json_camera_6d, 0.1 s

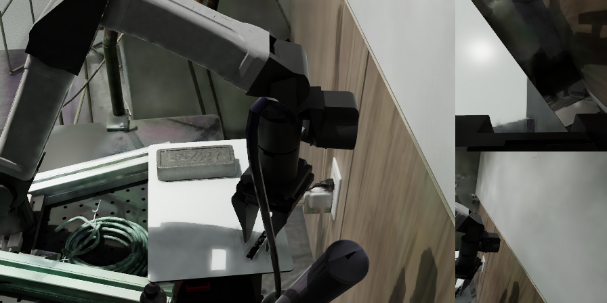R 43 122 800, -1 77 63, 88 31 -36, 30. Camera 674, 0 -78 -63
{"arm": {"position": [0.043, 0.122, 0.800], "rotation": [0.473, -0.552, 0.686, 0.881, 0.307, -0.360], "gripper": 0.030}}

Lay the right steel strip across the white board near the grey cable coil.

{"arm": {"position": [0.041, 0.127, 0.803], "rotation": [0.491, -0.547, 0.678, 0.871, 0.322, -0.371], "gripper": 0.030}}
